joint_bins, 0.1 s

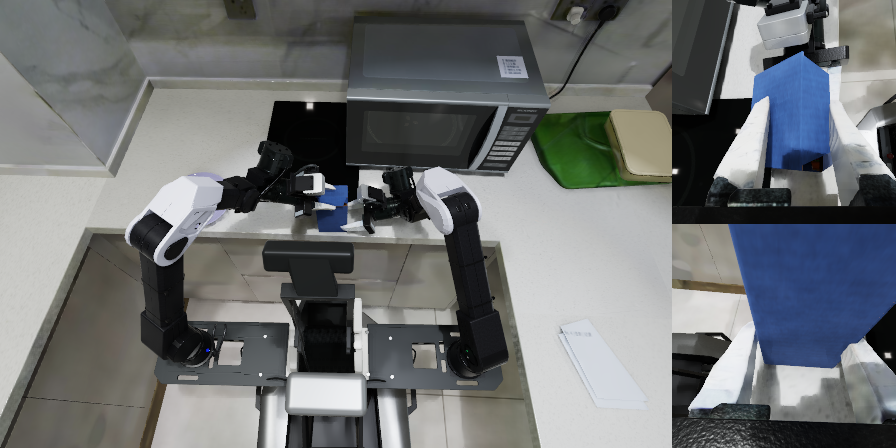R joints 21 140 -61 -30 62 -45, 359 -27 37, -3 94 -35, 100 3 1, 61. L joints -32 115 -64 -11 -38 47, 336 15 160, 21 -81 -55, -94 -3 -33, 42. Camera -147 -36 888, 49 3 -87, 4 -100 -2

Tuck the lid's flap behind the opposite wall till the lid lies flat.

128 128 126 131 127 128 126 126 125 137 117 134 133 87
